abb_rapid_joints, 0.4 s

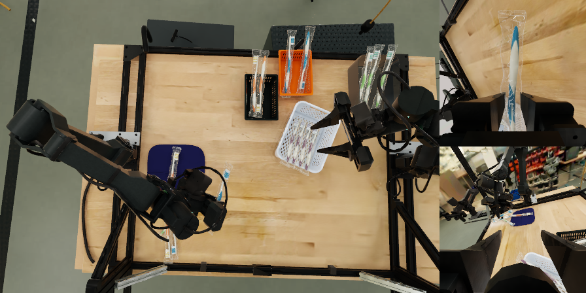R joints -21 68 46 0 -35 8, 40 -84 265, -25 92 -31, 93 14 -33, 58. L joints -33 72 40 -16 -22 -92, -133 153 144, -4 -72 -69, 39 63 -68, 18. Camera -48 154 873, 10 0 -100, 3 -100 0
T_ROB_R: MoveAbsJ [-21.3,68.4,46.3,0.0,-34.9,8.1], vmax, fine, tool0;
T_ROB_R: g_MoveTo 58.3;
T_ROB_L: MoveAbsJ [-33.4,71.9,39.6,-16.0,-21.8,-91.9], vmax, fine, tool0;
T_ROB_L: g_MoveTo 18.0;

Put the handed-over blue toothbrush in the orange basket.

T_ROB_R: MoveAbsJ [-15.6,99.1,48.4,48.5,-41.2,42.9], vmax, fine, tool0;
T_ROB_R: g_MoveTo 52.1;
T_ROB_L: MoveAbsJ [-24.4,82.1,30.0,35.5,-39.2,-60.5], vmax, fine, tool0;
T_ROB_L: g_MoveTo 0.0;
